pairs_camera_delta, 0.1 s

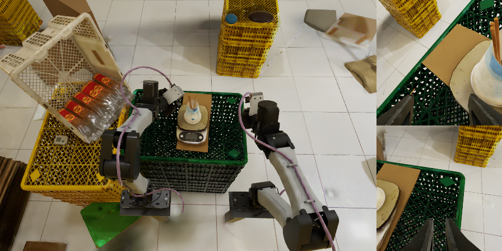R 233 -59 860, -12 -46 88, 99 -13 6, 11. L -60 -117 978, 52 -26 82, 59 80 -12, 51. Camera 958, -1 -46 -89

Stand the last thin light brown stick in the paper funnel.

R: position x=+0 y=+0 z=+0 rotation rx=-0.1 ry=-0.1 rz=+0.0 grip=+1 | L: position x=-13 y=+3 z=+21 rotation rx=-7.7 ry=-4.3 rz=+12.4 grip=+1
